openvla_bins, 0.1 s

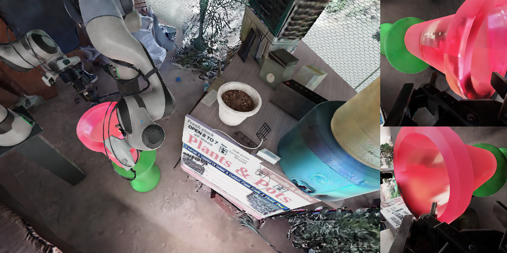R -512 -131 896, 48 80 36, -57 -3 82, 87. L -282 49 786, -53 6 85, -54 -80 -28, 84. Camera 1540, 10 -55 -83

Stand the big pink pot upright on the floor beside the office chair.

128 128 128 128 128 128 254 128 128 128 128 128 128 245
